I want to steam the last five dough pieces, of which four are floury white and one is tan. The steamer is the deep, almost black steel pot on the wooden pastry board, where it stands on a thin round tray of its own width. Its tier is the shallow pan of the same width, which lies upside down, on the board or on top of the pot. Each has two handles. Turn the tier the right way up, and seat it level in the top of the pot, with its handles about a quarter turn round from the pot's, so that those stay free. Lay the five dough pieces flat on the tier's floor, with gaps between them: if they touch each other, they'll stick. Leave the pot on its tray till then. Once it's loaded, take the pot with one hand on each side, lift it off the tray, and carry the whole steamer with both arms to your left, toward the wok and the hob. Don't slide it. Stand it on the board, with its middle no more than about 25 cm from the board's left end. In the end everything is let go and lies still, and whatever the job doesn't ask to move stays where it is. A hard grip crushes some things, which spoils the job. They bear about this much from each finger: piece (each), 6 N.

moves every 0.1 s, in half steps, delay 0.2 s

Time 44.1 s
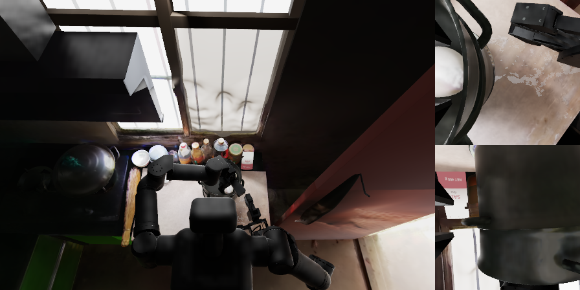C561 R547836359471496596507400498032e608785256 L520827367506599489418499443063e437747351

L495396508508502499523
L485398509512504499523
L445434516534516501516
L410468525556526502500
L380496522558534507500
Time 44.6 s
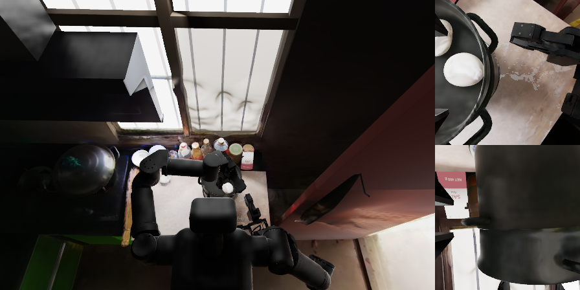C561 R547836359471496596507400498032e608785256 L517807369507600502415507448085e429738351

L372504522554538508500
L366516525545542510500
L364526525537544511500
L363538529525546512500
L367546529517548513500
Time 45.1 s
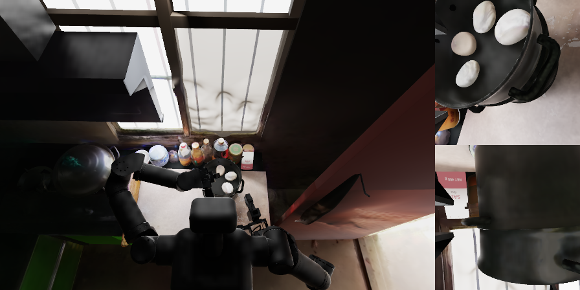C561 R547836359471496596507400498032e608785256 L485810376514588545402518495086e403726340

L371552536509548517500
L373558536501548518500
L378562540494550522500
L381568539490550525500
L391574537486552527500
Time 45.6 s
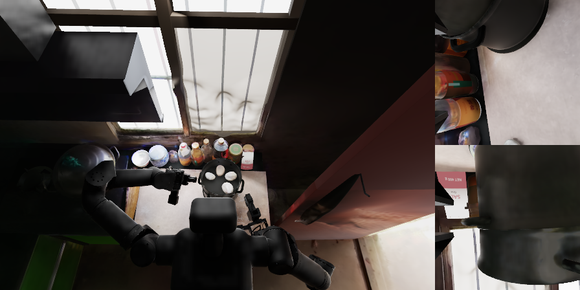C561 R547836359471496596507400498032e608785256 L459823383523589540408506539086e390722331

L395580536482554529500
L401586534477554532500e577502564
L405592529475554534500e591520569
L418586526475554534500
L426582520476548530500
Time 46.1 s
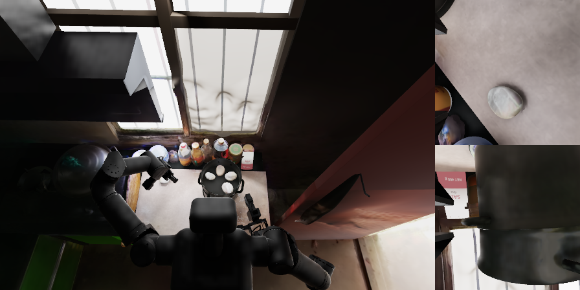C561 R547836359471496596507400498032e608785256 L432845393512599512443497582086e403724340

L449560512482534523500
L465542505489520515500
L484522501496510506500
L492510499
L496502496
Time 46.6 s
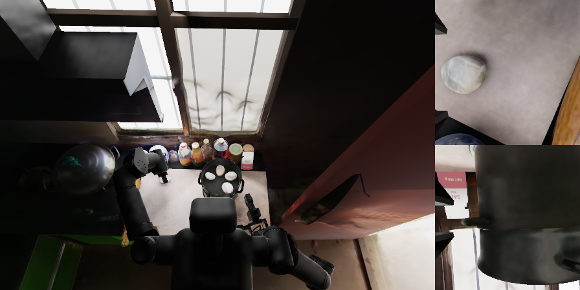C561 R547836359471496596507400498032e608785256 L423855396500600500463500593086e415731348

L496500498
L496500498
hold
hold
hold
hold
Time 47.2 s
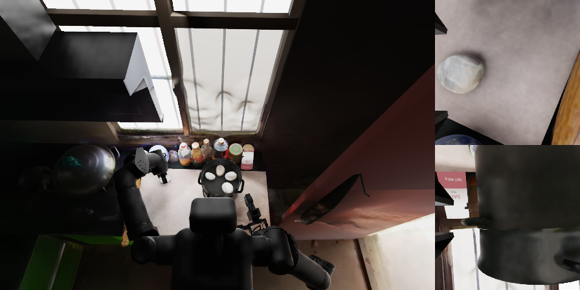C561 R547836359471496596507400498032e608785256 L423856395499600500463500593086e416733348

hold
L498512502500500500495
L498524502500500500495
L498544500498502502495
L502556498498504500495
L502554496500502500495
L502546494500500500495
L506530498500500500495
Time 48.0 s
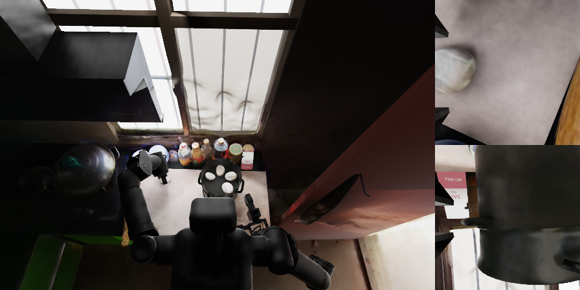C561 R547836359471496596507400498032e608785256 L421866396498600500464500593077e418739348

L506520498498500500495
L506510500500500498495
L506504500500502498495
L506500500500502500495
L504500500500500500495
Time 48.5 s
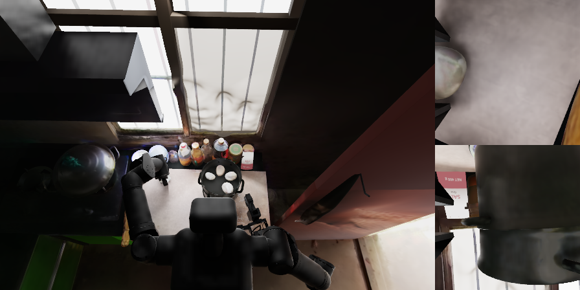C561 R547836359471496596507400498032e608785256 L422869396499600500464500593069e419744348

L504500500500500500495
L504502500500500500495
L504500502500500500495
L502500500500500500495
L500500500500500500495
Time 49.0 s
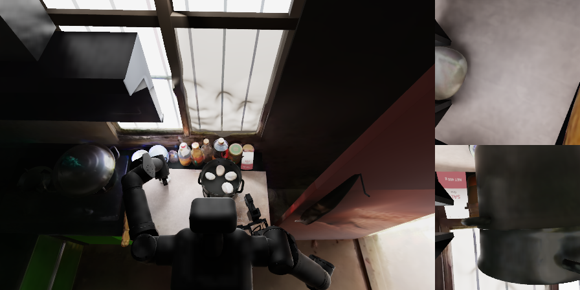C561 R547836359471496596507400498032e608785256 L422869396499600500464500593061e419744348

L500500500500500500495
L500500500500500500495
hold
hold
L500486500500500500509
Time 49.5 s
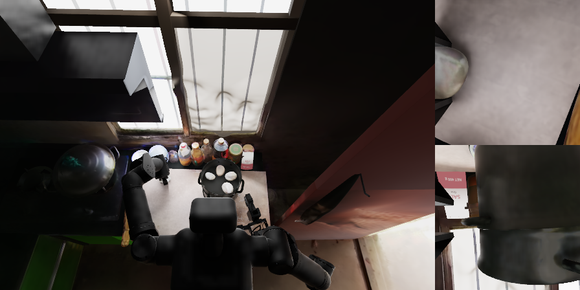C561 R547836359471496596507400498032e608785256 L422869396498600500464500593058e419743348

L500472500
L514440499502490496500
L526418498503480492500
L548400498505472486500
L562392499507468485500
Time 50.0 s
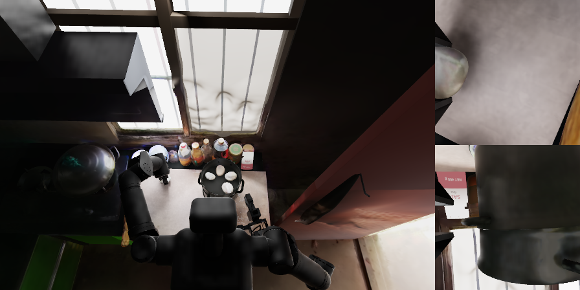C561 R547836359471496596507400498032e608785256 L425860394501600499458501591058e416735348

L573392494505468484500
L575394492505468486500
L579400486505470488500
L582404484505474490500
L586412481505478492500
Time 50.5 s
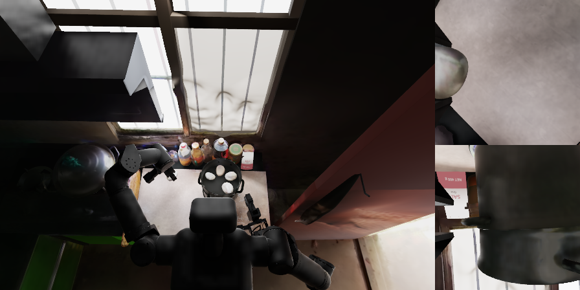C561 R547836359471496596507400498032e608785256 L442836390511599504433505574058e410719344

L588416479502480494500
L594426473500484498500e530450498
L597432472500488500500e546450504
L601442466500494504500
L603450464499498508500
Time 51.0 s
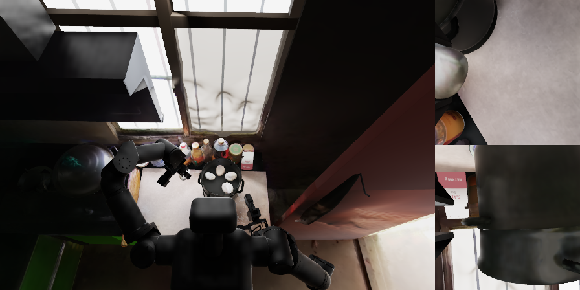C561 R547836359471496596507400498032e608785256 L465817382514599506420507560058e415708343

L610464459495504510500
L610474457495508512500
L600486460495510514500
L591494463493512515500e587524519
L564500475495510512500e553538518
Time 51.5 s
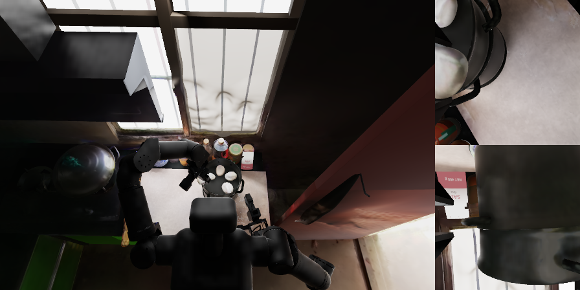C561 R547836359471496596507400498032e608785256 L491809371505600502420503560058e433702346

L548506480496508504500
L521504490
L508500497e502510504
Le494510504
hold
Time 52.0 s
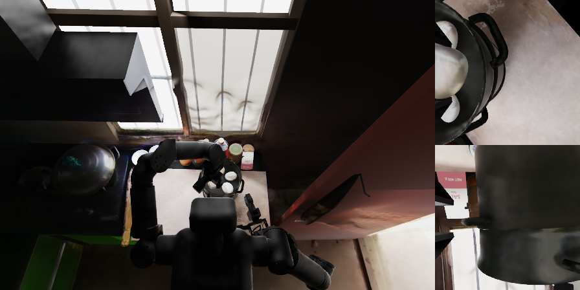C561 R547836359471496596507400498032e608785256 L500809368499600499424499565058e444706348

hold
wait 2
L500514502
L502530502
L502552498e491560517
L500568498e488576521
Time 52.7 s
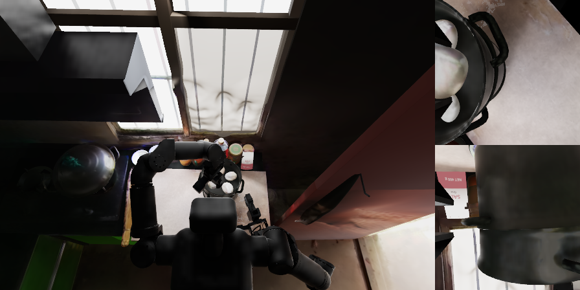C561 R547836359471496596507400498032e608785256 L501811368500600500424500565058e443710349

L503578490
L503576492
L500560494
L498546494e491560507
L498528496e486554505
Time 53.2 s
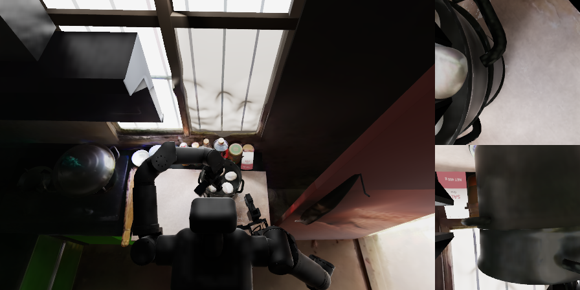C561 R547836359471496596507400498032e608785256 L500828369499600500424499565058e442723352

L505520490
L502508496498502500514
L502502500500502500507
hold
hold
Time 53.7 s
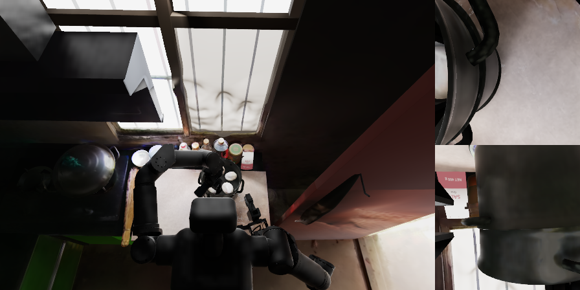C561 R547836359471496596507400498032e608785256 L500831368499600499424500565067e441729353

hold
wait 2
L500486498
L500472498
L500436502e478482498
L500408506e474468496
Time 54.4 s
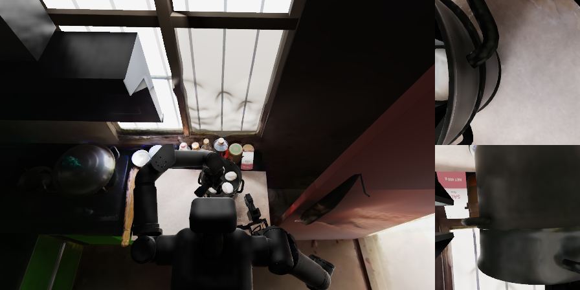C561 R547836359471496596507400498032e608785256 L500827367498600499425500566065e439726353

L499400508500498494495
L493402513505496490495
L470436528517486469495
L453468540524478448495
L437492535523472440495
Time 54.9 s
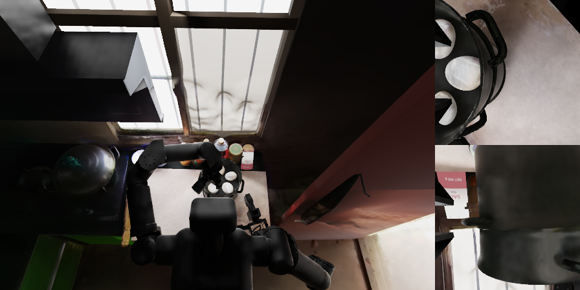C561 R547836359471496596507400498032e608785256 L498808371514599507422507562060e422723346

L440498527521470439495
L442504521517470439495
L440510521515468439495
L442518517513464441495
L445524512511464443495
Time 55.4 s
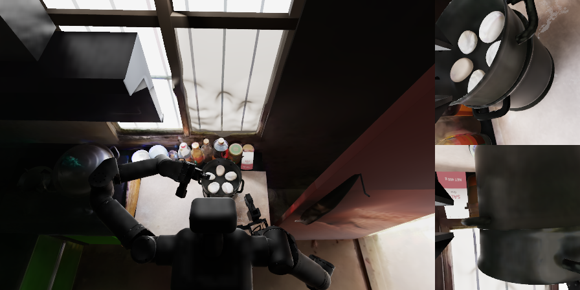C561 R547836359471496596507400498032e608785256 L487806380555577532420537548053e389733329

L450534504507464442495
L450544500502462444495
L456554493498462444495
L463558487496462444495
L469570481492460445495
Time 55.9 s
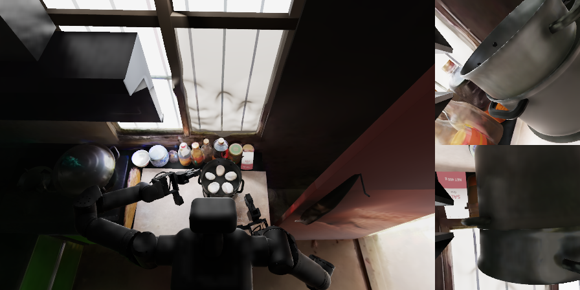C561 R547836359471496596507400498032e608785256 L475810385571532562441576529044e377750310

L478574476490462445495
L489582467486462445495
L493584465484462445495
L503580460484466449495
L507578460484468453500e549582484
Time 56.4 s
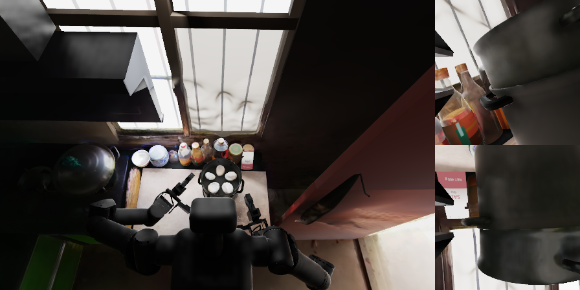C561 R547836359471496596507400498032e608785256 L470824382556505582477597510037e382765307

L509558469487478467500e537558487
L508538479492488479500
L501518492497494490500
L500510496
hold
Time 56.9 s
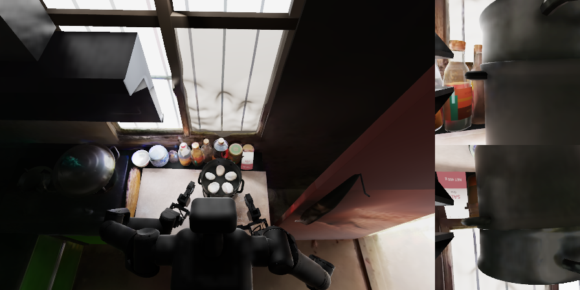C561 R547836359471496596507400498032e608785256 L471835376542499591502600500034e390779305

hold
hold
R497498518 L509502517
R491496533 L517500533
R487492543 L525496544
R487492543 L525494544
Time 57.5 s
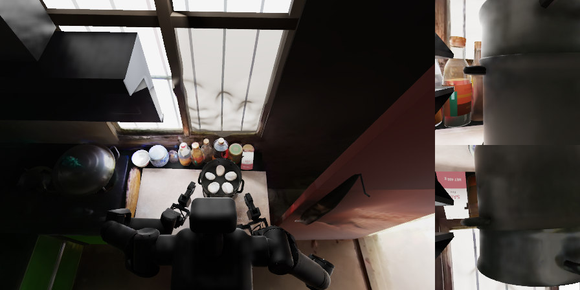C561 R547836362471497596506400498032e607786257 L472836378542500591502600499034e392781306

R485494541 L525494540
R483496541 L523494538
R483498533 L520496532
R486498527 L516498527
R491500517 L511498517
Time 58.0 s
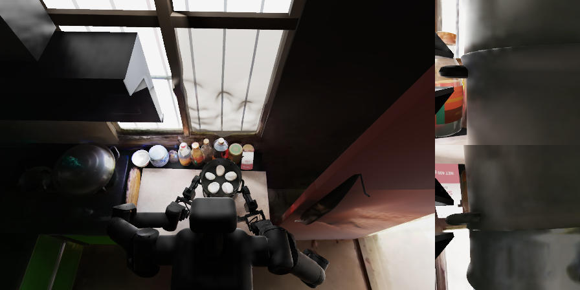C561 R543835371471496596507400498032e604790262 L478836387542500591502600499034e396782310

R493500511 L507498513
R496500504500500500468 L504498506500500500467
R498500500500500500468 L502498504500500500467
R498502500500500500479 L500498502500500500478
R498502500500500500488 L500500502500500500489
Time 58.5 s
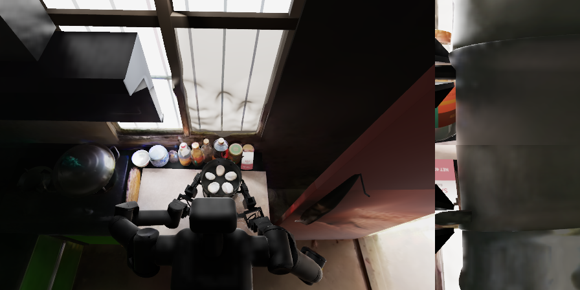C561 R542835374471496596507400498013e603791264 L480836390542499591502600500013e398783312

R498500500500500500488 L500500502500500500489
R500500500500500500488 L500500502500500500489
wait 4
R500490498 L500490500
R500480498 L500480500
R498458498 L502456498
R500440500 L502436500
R486436505504496500490 L488432501504500498490
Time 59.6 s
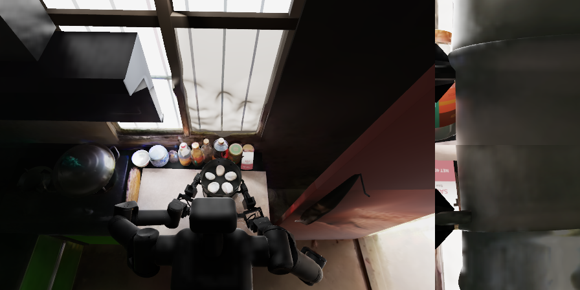C561 R541833373472499596507400501013e603791263 L479834389541502591501600497013e396781312

R474444504504494500490 L472444498504498498490
R447464506504492500490 L445464490504494498490
R427478508504490500490 L425478486504490498490
R415486511504488500490 L411490483504488500490
R415488511504488502490 L409492483504488500490
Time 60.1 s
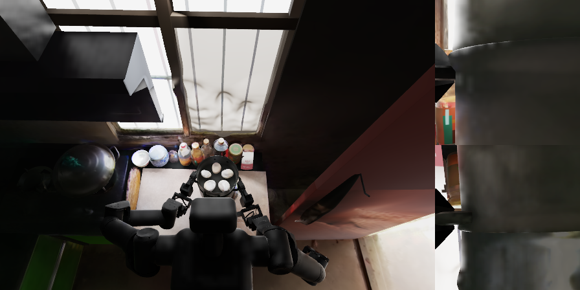C561 R530825374466499594506400501013e602791265 L467825387537501593502600498013e387774308

R413488511504488502490 L409492483502488500490
R413488511504490502490 L409492483502488500490
R413488511504490502490 L411490483504490500490
R413488511504488502490 L411492483504490500490
R413488513504488500490 L411492481504488500490
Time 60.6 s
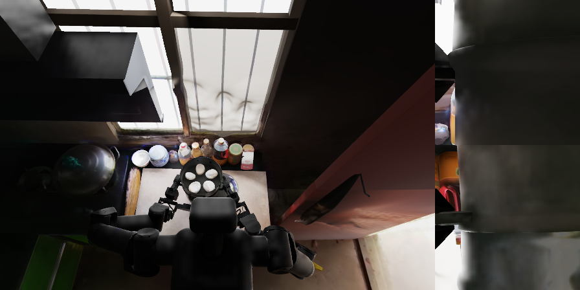C561 R511825375458499591506400501013e593798270 L447825383528502596502600498013e379767299

R413488513504488500490 L411492481504488500490
R413488511504488502490 L413492483502490500490
R413488511504488502490 L413492483502490500490
R411486511504490502490 L411492483504490500490
R411488511504490502490 L411494483504488502490
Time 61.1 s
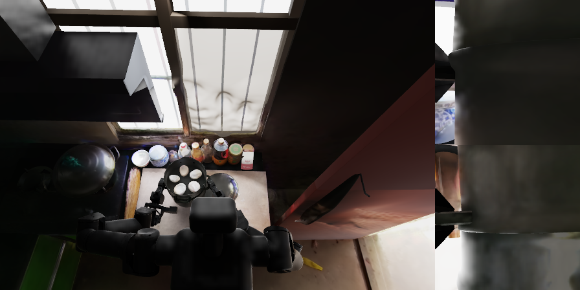C561 R489826377449499586506400502013e582803278 L425825378518502598503600498013e373759292

R413490511502488502490 L415496483504488502490
R415490513504488502490 L417496483502490502490
R435502511504492502490 L439508487504494502490
R455514506504496502490 L456520493504496500490
R482530505 L482538497
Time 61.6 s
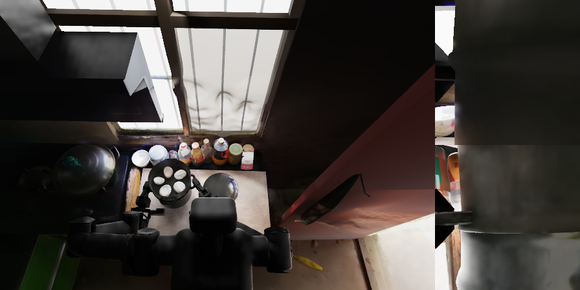C561 R468828379441498580506400502013e569806285 L404828374508501600503600499013e371754289

R494538506 L494544498
R500528504 L502534498e512524521
R498514504 L502520498e509514517
R500504506 L502508504
R499504508e501496518 L502510504
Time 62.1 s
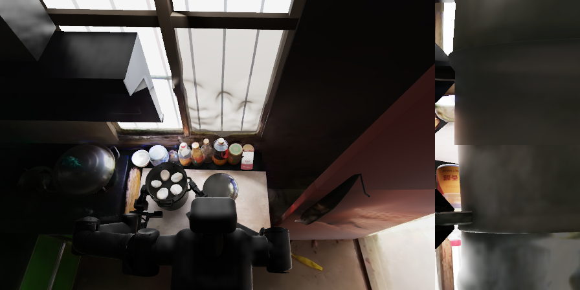C561 R467836378440498580506400502013e565806288 L402836373508501600503600499013e373758290

R502502506e505496516 L502508500
L504502498
R504502502 L506500496
R504502500 L504500496
R504502500 L504500496
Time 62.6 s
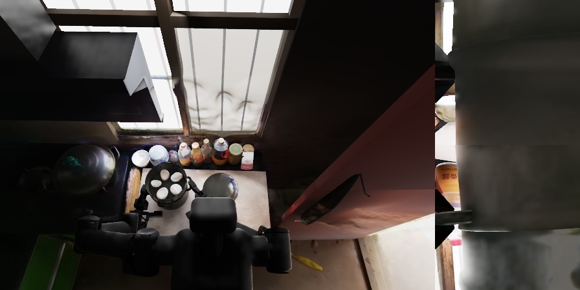C561 R466836379440496580507400500013e564806290 L402837374508500600502600500013e373760292

L504500496
L504500496
L504500498
R502502500500500500520 L504500498500500500521
R502500502500500500520 L502500498500500500521
R500500502500500500517 L500500500500500500517
R500500500500500500505 L494502500500500502505
L496502500
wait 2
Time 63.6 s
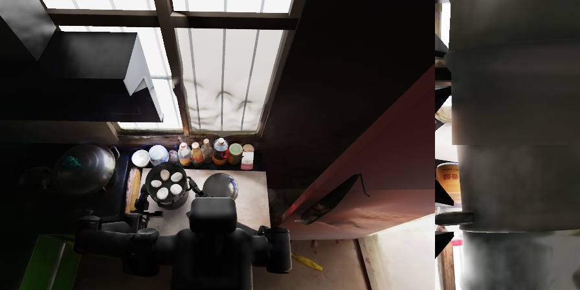C561 R467837380440496580507400500030e565806289 L403837374508499600503600501032e373759291

R510500495 L489502489
R523500488 L480500480
R540504471 L471502460
R551504460 L470502445
R554506450 L474504430
R554504446 L478504424
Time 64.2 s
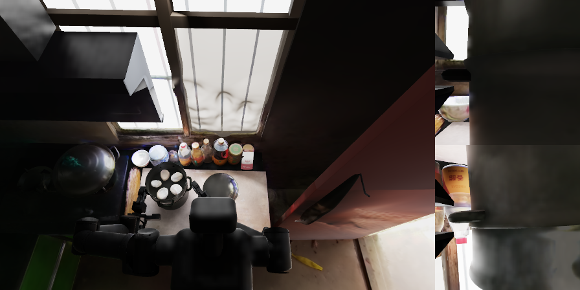C561 R473837375440496580507400500030e571805286 L399837367508499600503600501032e372758289

R540504455 L487504441
R526504470 L493504459
R511500487 L499500482
R504500494 L501500492
hold
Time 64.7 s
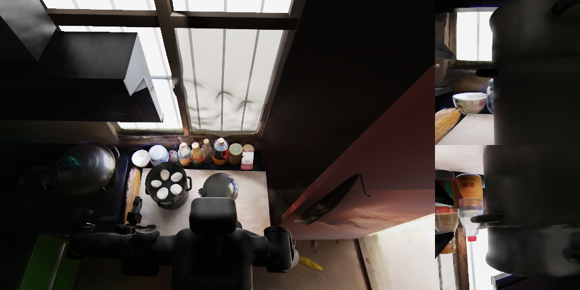C561 R481837366440497580507400501030e580804280 L395837355508499600502600500032e371755286

hold
hold
hold
hold
hold
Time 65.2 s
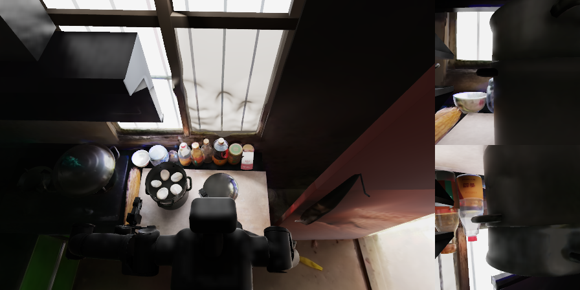C561 R481837366440496580507400501030e580804279 L395837355508499600502600501032e371755286

hold
hold
hold
hold
hold
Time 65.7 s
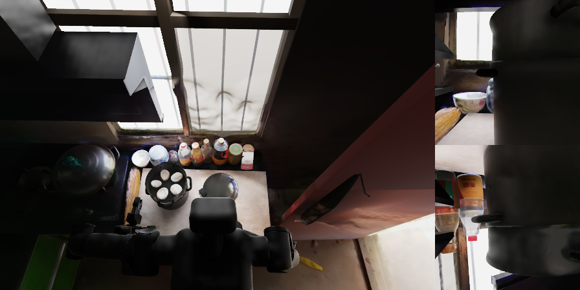C561 R482837366440496580507400501030e580804279 L395837355508499600502600501032e371755286

hold
hold
hold
hold
hold
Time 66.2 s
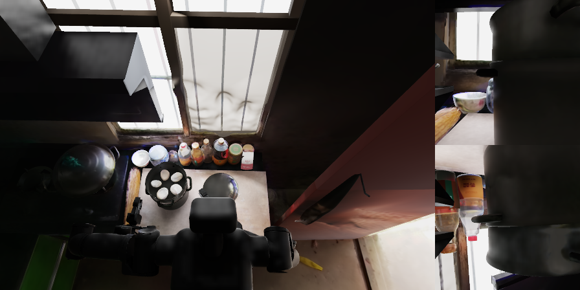C561 R482837366440496580507400501030e580804279 L395837355508499600502600501032e371755286

done
